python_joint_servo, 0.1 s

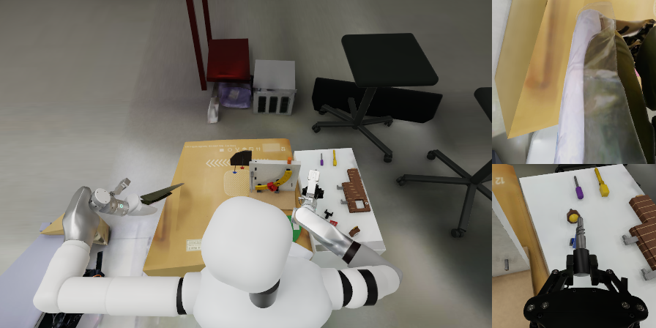R joints 18 40 -49 -108 -65 68 43, 490 -278 95, 78 -35 -52, -33 -93 14, 19. L joints -38 85 55 -82 -31 0 -66, 384 417 113, 19 -48 -86, 19 -84 51, 70. Camera -160 33 1250, 56 -1 -83, -4 -100 -1
right.servo_j([0.309, 0.703, -0.860, -1.889, -1.127, 1.188, 0.757])
right.gripper.move(0.019)
left.servo_j([-0.656, 1.478, 0.952, -1.432, -0.547, 0.007, -1.152])
left.gripper.move(0.070)

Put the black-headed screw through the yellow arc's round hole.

right.servo_j([0.281, 0.642, -0.899, -1.909, -1.323, 1.183, 0.881])
right.gripper.move(0.000)
